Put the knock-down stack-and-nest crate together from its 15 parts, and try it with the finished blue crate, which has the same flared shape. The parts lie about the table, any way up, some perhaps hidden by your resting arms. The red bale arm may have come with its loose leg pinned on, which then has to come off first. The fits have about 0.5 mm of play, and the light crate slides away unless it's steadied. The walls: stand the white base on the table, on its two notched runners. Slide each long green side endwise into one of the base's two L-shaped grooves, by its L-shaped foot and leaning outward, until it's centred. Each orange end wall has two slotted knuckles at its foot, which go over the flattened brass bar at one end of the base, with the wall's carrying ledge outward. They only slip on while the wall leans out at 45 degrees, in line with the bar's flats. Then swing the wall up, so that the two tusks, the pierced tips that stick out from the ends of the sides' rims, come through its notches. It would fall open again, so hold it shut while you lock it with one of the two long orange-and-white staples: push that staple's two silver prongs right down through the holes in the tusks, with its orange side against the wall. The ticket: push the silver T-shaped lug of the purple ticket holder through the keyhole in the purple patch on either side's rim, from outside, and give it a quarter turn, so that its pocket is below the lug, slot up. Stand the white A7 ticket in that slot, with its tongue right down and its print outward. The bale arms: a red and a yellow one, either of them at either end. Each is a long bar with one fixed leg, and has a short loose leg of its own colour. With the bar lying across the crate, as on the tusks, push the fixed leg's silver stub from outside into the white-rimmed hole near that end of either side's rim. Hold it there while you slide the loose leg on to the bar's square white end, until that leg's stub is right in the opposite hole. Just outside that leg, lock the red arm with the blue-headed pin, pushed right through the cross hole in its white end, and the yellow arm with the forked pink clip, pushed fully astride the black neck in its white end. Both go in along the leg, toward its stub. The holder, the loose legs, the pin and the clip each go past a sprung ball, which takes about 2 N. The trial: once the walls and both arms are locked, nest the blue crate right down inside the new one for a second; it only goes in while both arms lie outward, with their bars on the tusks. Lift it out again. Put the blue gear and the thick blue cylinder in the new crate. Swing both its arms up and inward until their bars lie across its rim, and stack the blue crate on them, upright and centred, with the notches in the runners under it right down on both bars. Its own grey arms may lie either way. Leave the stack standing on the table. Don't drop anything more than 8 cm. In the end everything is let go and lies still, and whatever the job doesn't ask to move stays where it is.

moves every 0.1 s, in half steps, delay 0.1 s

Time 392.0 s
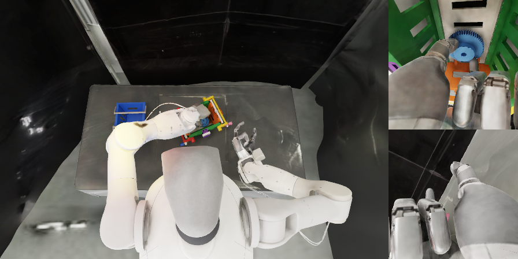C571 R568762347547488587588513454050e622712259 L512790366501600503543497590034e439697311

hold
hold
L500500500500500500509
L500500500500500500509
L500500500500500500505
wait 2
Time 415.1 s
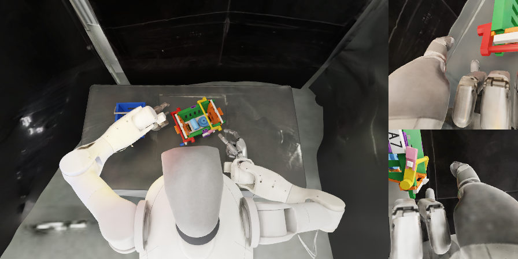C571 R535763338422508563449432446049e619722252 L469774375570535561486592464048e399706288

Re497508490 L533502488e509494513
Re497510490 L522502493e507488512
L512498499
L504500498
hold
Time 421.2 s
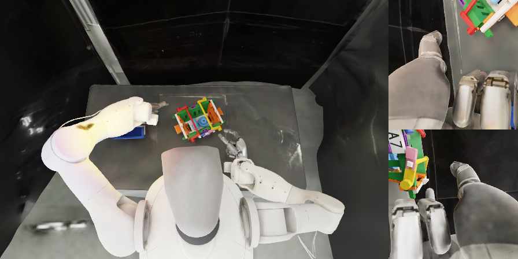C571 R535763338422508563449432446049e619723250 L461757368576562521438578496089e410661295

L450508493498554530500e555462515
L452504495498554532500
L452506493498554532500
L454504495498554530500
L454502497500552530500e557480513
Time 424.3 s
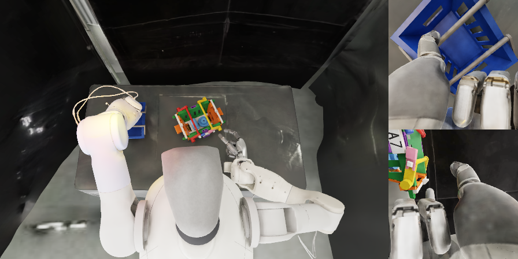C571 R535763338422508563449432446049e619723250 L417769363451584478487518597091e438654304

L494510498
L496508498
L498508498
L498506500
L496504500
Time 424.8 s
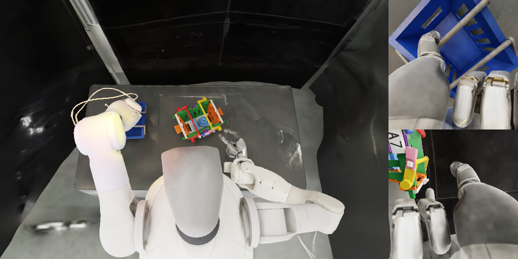C571 R535763338422508563449432446049e619723250 L416772362451584477487518597091e435656304

L496506500
L498508498
L496506498
L496506498
L496506498
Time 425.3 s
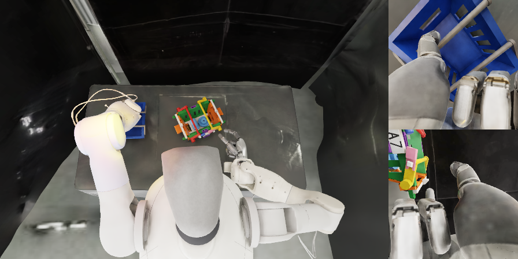C571 R535763338422508563449432446049e619723250 L415773362451584477487518597091e435657305

L496506500
L496506500
L498506498
hold
hold
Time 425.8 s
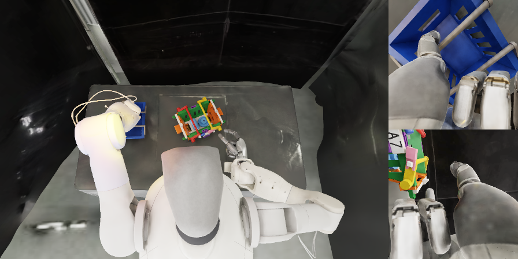C571 R535763338422508563449432446049e619723250 L414775361451584477487518597091e434658305

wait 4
L502502500500500500496
hold
L500500500500500498460
L500500500500500498460
L502500500500500500460
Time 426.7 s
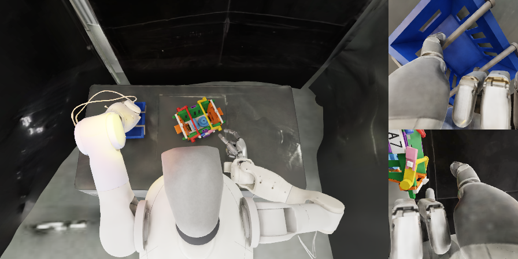C571 R535763338422508563449432446049e619723250 L414775361452585477487518597076e434658305

L502500500500500500460
L500500500500498500460
L500488500
L500476502
L500472502
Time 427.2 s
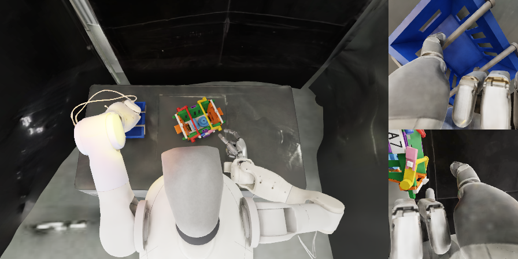C571 R535763338422508563449432446049e619723250 L414772362451584477486518597076e434656304

L500482500
L500482500
L500476498
L500472500
L500482500
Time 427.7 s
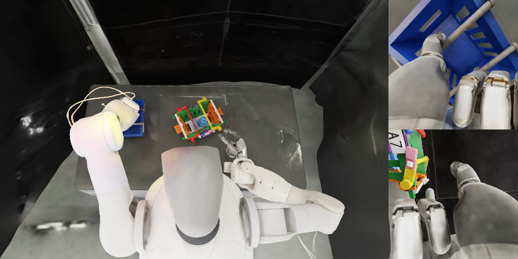C571 R535763338422508563449432446049e619723250 L414766361452584477486518597076e434652302

L500494500
hold
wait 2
Le470502494
Le443508487
Le435514484
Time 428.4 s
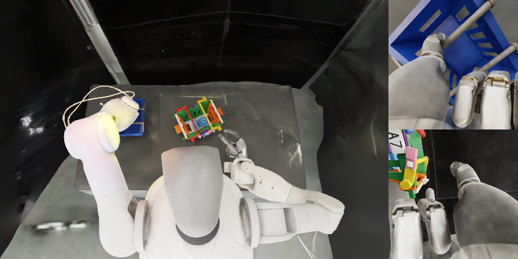C571 R535763338422508563449432446049e619723250 L414765361451584477486518597076e430652301

Le431520482
L498496502e425526477
L496494504e419532475
L494494506e418540471
L494492506e418548469
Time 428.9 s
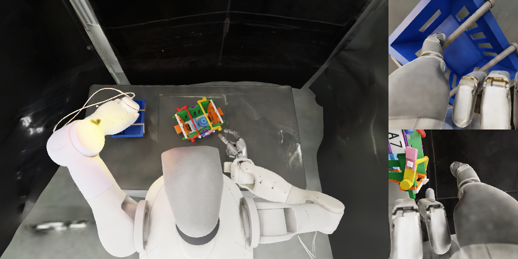C571 R535763338422508563449432446049e619723250 L415767361452585476487520597076e416658297

L492488508e420552467
L488488507e424558465
L486490507e432558466
L484488505
L484488505
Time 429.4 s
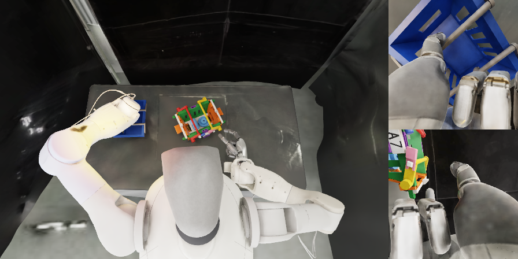C571 R535763338422508563449432446049e619723250 L416767361452585476487520597076e404666293

L490488507
L492494504
L496494502
L498496502
hold
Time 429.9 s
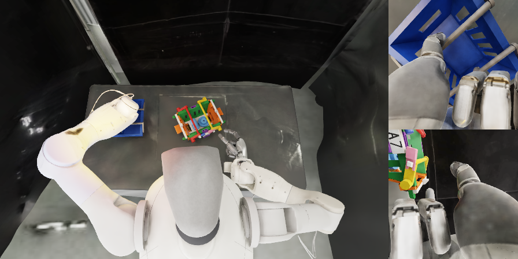C571 R535763338422508563449432446049e619723250 L414765361452584477486519597075e401668291

hold
hold
hold
hold
L510488501500504500490
L518476501500508500490
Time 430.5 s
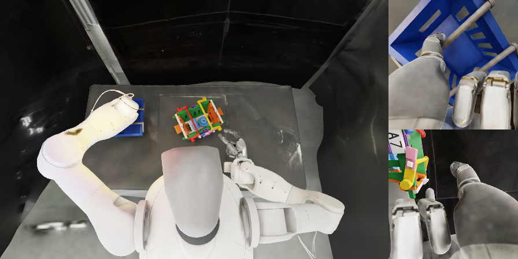C571 R535763338422508563449432446049e619723250 L415765361451584477487519597075e401668291

L534454504500514500490
L546438503500518500490
L558426505502520500490
L566420504500524500490
L570436504500526500490
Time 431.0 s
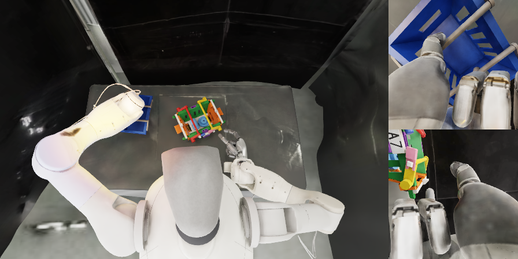C571 R535763338422508563449432446049e619723250 L426750362448584485502519598075e403661289

L572456506500526500490
L586476505500532500490
L602488506500538500490
L608498504498540500490
L610500505500542500490
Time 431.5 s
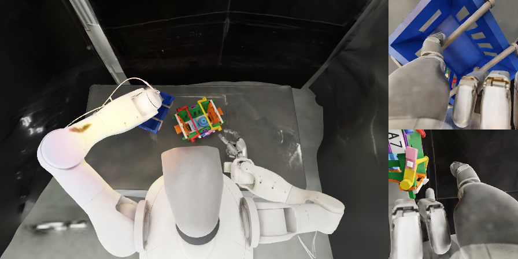C571 R535763338422508563449432446049e619723250 L453741364446584504535519592075e413654293

L612500505500542500490
L612502505500542500490
L610504505500542500490
L610504505498540500490
L604510504498538500490
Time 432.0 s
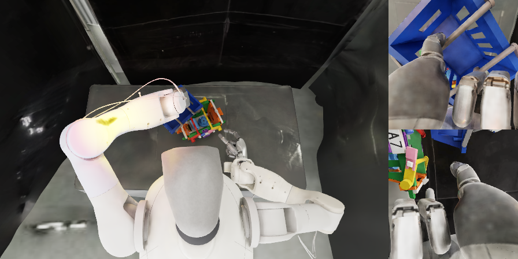C571 R535763338422508563449432446049e619723250 L483741365452584524568519571075e427654301

L598516502500536500490
L576516501500528500490
L558514501500522500490
L538510500500514500490
L524506497498508500490
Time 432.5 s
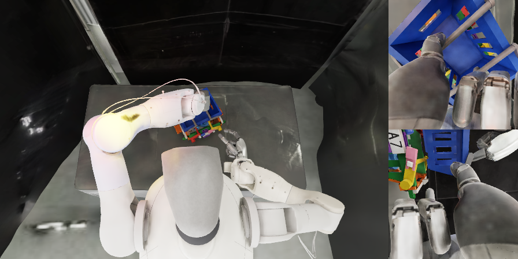C571 R535763338422508563449432446049e619723250 L502745366459584535583518552075e439656305

L516504501500506500490
L512504501500506500490
L506502498
hold
hold
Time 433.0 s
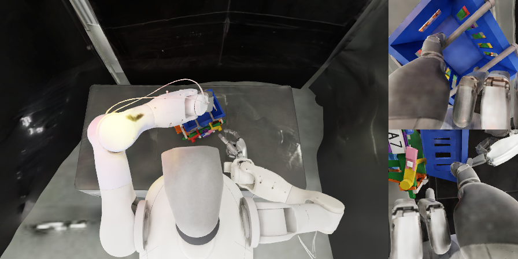C571 R535763338422508563449432446049e619723250 L504745366461584537585518549075e442657306

hold
L500504500
L500506500
L500508500
L502508502
L502506502
L500506502
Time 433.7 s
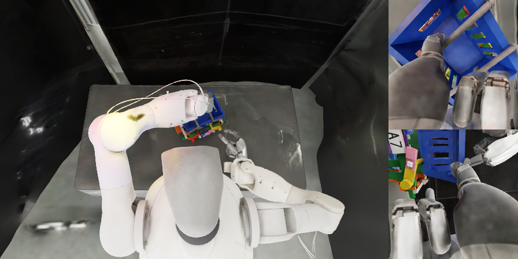C571 R535763338422508563449432446049e619723250 L504747366461584536585519549075e442658307

L500508502498498500490e492514506
L500506500e492516506
L500506498
L500508500
L500506500
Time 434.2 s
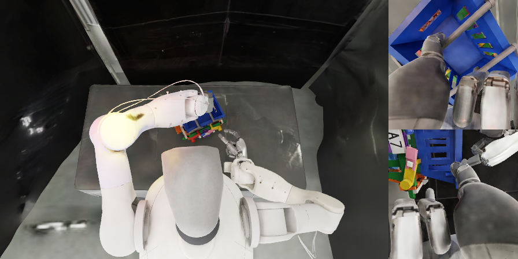C571 R535763338422508563449432446049e619723250 L504749366460585535585519550075e441661307

hold
hold
hold
hold
L500500500500500500518
L500500500500500500518
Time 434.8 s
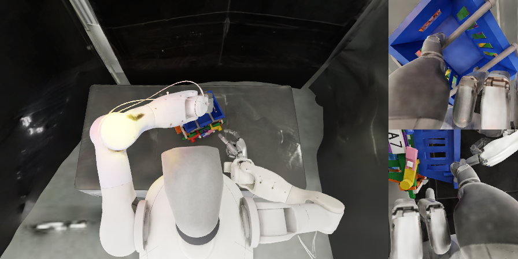C571 R535763338422508563449432446049e619723250 L504750366460585535585519550075e441661308

L500500500500500500515
hold
hold
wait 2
L500500500500500500505
L500500500500500500505
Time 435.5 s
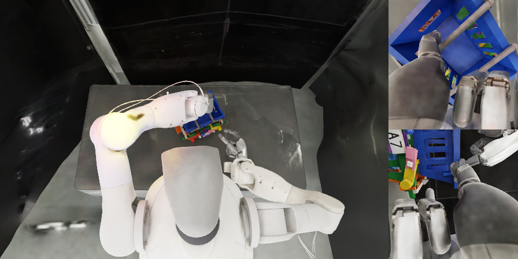C571 R535763338422508563449432446049e619723250 L504750366460585535585519550090e441661308

hold
hold
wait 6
L506486500
L514470499
L512460497
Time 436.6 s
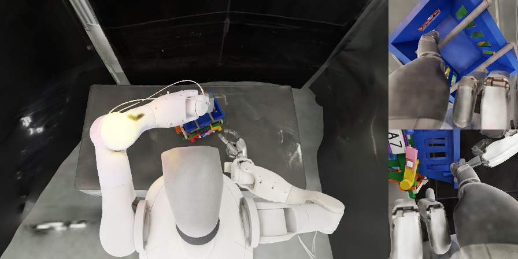C571 R535763338422508563449432446049e619723250 L506746366460585535585519550091e441659307

L508456496
L482462499
L456470501
L424476505
L399480506
